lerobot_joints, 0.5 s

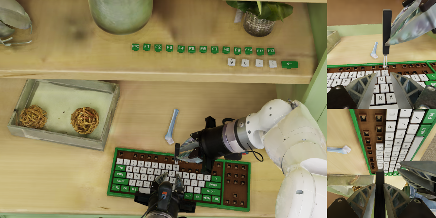R joints -161 76 95 -58 -61 25 -59, 555 -73 117, 10 72 -69, -99 13 -1, 15. L joints 69 -71 -27 -106 -49 23 60, 506 -55 66, 89 -18 -41, -19 -98 0, 22. Camera 9 -17 1196, 53 -1 -85, 0 -100 2
{"right_j1.pos": -161.5, "right_j2.pos": 75.6, "right_j3.pos": 94.8, "right_j4.pos": -57.6, "right_j5.pos": -60.6, "right_j6.pos": 25.5, "right_j7.pos": -59.0, "right_grip.pos": 17, "left_j1.pos": 68.5, "left_j2.pos": -71.3, "left_j3.pos": -26.7, "left_j4.pos": -106.2, "left_j5.pos": -49.3, "left_j6.pos": 22.7, "left_j7.pos": 59.5, "left_grip.pos": 26}

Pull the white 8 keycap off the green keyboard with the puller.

{"right_j1.pos": -161.5, "right_j2.pos": 75.6, "right_j3.pos": 94.8, "right_j4.pos": -57.6, "right_j5.pos": -60.6, "right_j6.pos": 25.4, "right_j7.pos": -59.0, "right_grip.pos": 0, "left_j1.pos": 68.5, "left_j2.pos": -72.8, "left_j3.pos": -26.8, "left_j4.pos": -103.4, "left_j5.pos": -50.4, "left_j6.pos": 22.9, "left_j7.pos": 58.7, "left_grip.pos": 26}
